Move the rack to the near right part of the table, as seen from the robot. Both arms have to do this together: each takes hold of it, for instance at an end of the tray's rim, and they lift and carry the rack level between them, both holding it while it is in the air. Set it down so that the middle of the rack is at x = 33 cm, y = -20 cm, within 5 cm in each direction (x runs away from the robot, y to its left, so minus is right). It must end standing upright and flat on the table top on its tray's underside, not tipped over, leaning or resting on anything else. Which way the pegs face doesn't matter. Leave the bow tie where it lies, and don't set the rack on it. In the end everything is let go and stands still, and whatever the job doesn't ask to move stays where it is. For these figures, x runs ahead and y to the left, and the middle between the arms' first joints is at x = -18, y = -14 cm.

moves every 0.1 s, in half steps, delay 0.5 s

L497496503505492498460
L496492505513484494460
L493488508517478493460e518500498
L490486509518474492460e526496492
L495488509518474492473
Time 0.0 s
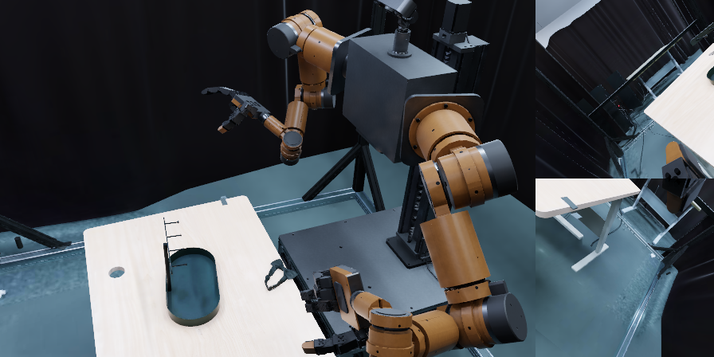C535 R457747712429565473534498406150e543737746 L524746454412536470469502595151e608729439

L492486510520474492474
L492486510520474492500e513504507
L490486509517476493500e516502502
L493488508518476492500
L493486508520474492500
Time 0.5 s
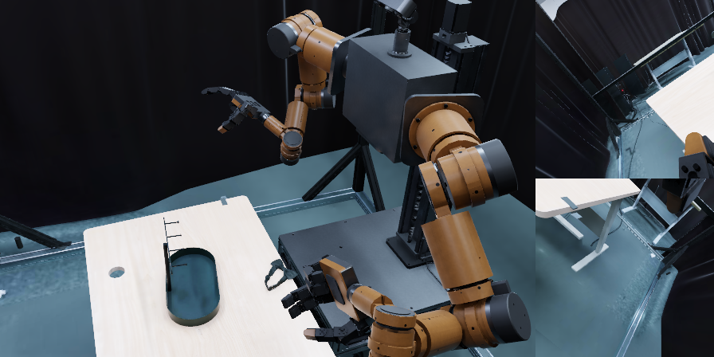C535 R457747712429565473534498406150e543737746 L522743456423548458449491585046e611729440

L493488508515478493500
L494490506513484494500
L497494503507492498500e510498495
Le513494492
hold
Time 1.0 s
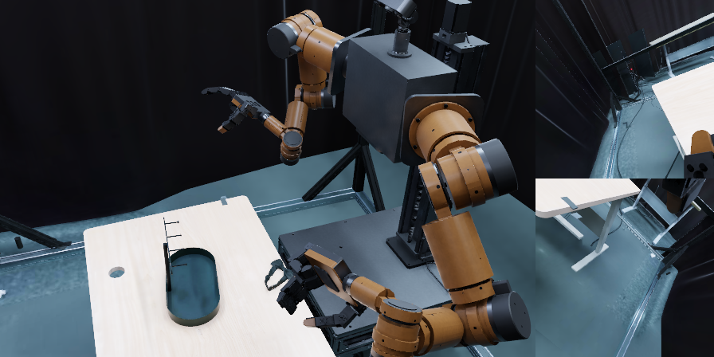C535 R457747712429565473534498406150e543737746 L520740458439563452428482567045e613732444

hold
hold
hold
hold
L492504499502496501500e499502504
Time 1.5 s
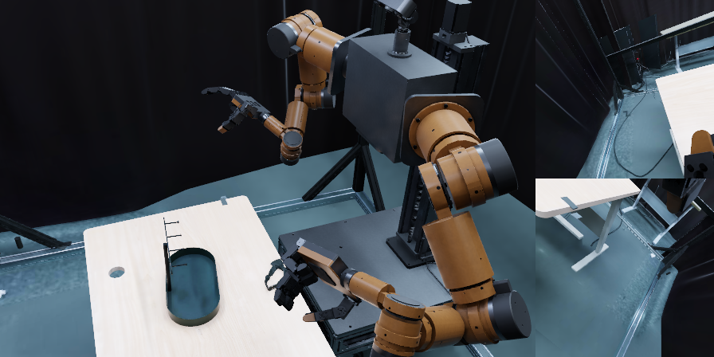C535 R457747712429565473534498406150e543737746 L520738459444567451423480561045e613733446

L472516501509488499500e493512519
L447534505518478498500e486522540
L426550510527468497500e480530561
L414570522530464494500e474532578
L404586542531464492500e467532592
L403594569529466489500e462526601
L407596599526470486500e457518608
L413588626522478487500e455508609
